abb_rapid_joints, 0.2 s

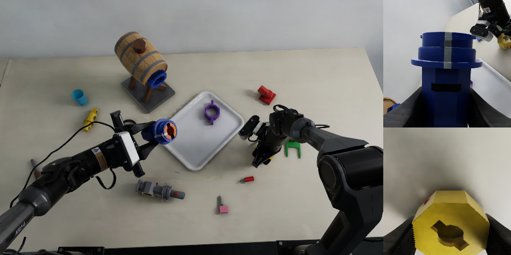R joints 11 113 -58 -1 42 -37, 316 -244 17, 0 0 -100, 75 -66 0, 62. L joints -13 79 -30 66 -44 -5, 293 84 238, 55 -79 -28, -73 -29 -62, 41. Camera 2 -4 857, 44 -1 -90, -3 -100 0
T_ROB_R: MoveAbsJ [10.8,112.9,-58.1,-1.4,42.0,-37.5], vmax, fine, tool0;
T_ROB_R: g_MoveTo 61.8;
T_ROB_L: MoveAbsJ [-12.8,78.5,-30.5,66.3,-43.5,-5.4], vmax, fine, tool0;
T_ROB_L: g_MoveTo 40.9;

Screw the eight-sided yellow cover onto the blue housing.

T_ROB_R: MoveAbsJ [12.0,106.3,-59.1,0.6,46.7,-39.2], vmax, fine, tool0;
T_ROB_R: g_MoveTo 49.0;
T_ROB_L: MoveAbsJ [-12.8,79.3,-30.6,68.5,-45.7,-5.7], vmax, fine, tool0;
T_ROB_L: g_MoveTo 28.0;
